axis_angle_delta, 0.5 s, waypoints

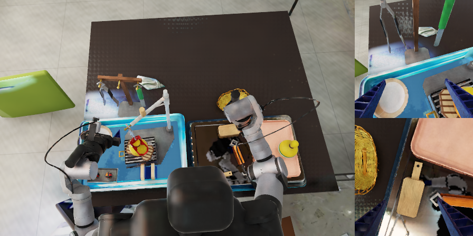R 458 -289 139, 17 -23 -96, -94 -33 -9, 89. L 444 321 230, 79 -22 -57, -27 -96 -1, 103. Camera 6 25 1356, 38 -2 -92, -7 -100 -1

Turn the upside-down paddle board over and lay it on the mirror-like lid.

right position: 0.2 0.6 -1.6; rotation: 0.26 0.38 -0.88 16.6; gripper: 8.8
